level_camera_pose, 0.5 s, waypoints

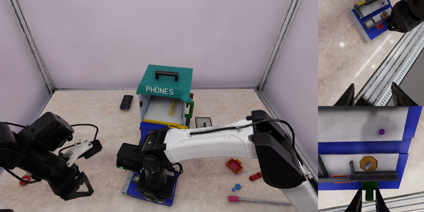R -7 627 298, -1 100 -2, 97 0 -24, 20. L -199 514 279, 45 89 10, 67 -26 -69, 59. Camera 664, 0 65 76, 100 0 0
R498657324499600498597500476020 L450628320545589510567474431059

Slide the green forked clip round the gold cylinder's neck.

R499651326500600498600500497076 L450628320545589510567474431060
